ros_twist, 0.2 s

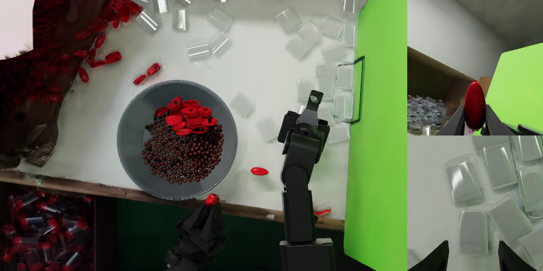R 666 -260 58, 44 -21 -87, -29 -95 8, 45. L 485 -36 239, 75 -25 61, -54 -76 36, 18. Camera 563 -22 1298, 6 0 -100, -2 -100 0

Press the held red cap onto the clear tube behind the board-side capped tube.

right_twist: {linear: {x: 0.000, y: 0.000, z: 0.000}, angular: {x: 0.00, y: 0.00, z: 0.00}}
right_gripper: {position: 0.045}
left_twist: {linear: {x: -0.016, y: -0.008, z: -0.024}, angular: {x: -0.30, y: 0.18, z: -0.14}}
left_gripper: {position: 0.011}
